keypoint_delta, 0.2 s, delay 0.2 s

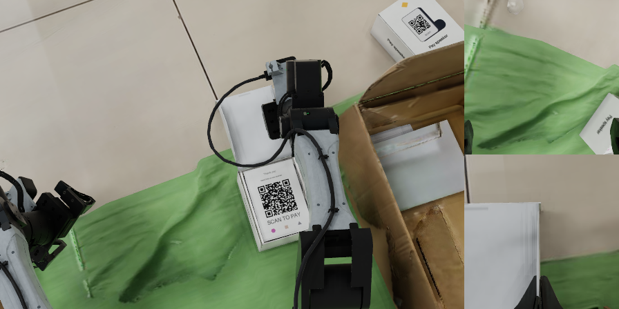R 97 1150 449, -13 88 45, 96 0 29, 2. L -280 1134 230, 38 88 28, 57 -47 68, 98. Camera 1262, 0 95 30, 100 0 0

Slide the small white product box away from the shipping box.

R486500500505500504497500501 L500500500503498503498502497
